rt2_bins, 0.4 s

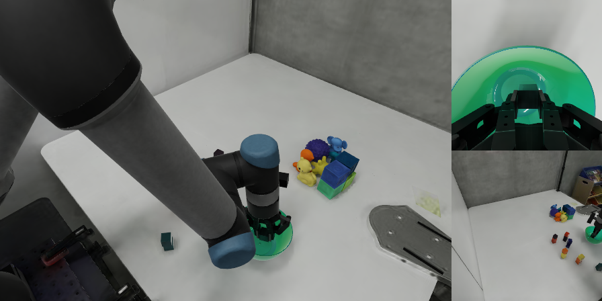R 536 -215 51, 5 -13 -99, 39 -91 14, 24. Camera 183 -406 707, 53 50 -68, 70 -72 1

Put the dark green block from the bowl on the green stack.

0 93 159 178 135 130 128 255
